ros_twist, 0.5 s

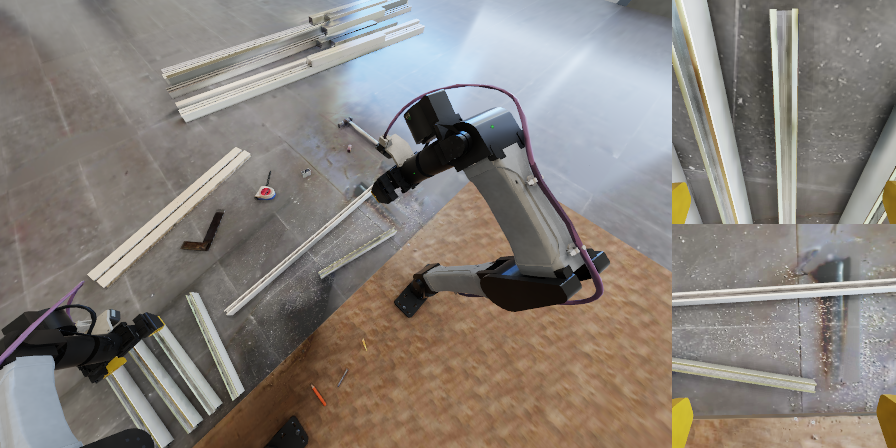R 269 -361 314, 44 -1 -90, -3 -100 0, 92. L 445 399 115, 2 2 -100, 14 -99 -1, 93. Camera 128 -32 729, 32 -30 -90, -68 -74 0

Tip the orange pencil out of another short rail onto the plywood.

right_twist: {linear: {x: 0.000, y: 0.000, z: 0.000}, angular: {x: 0.00, y: 0.00, z: 0.00}}
right_gripper: {position: 0.093}
left_twist: {linear: {x: 0.002, y: 0.000, z: 0.000}, angular: {x: -0.01, y: 0.00, z: 0.00}}
left_gripper: {position: 0.093}
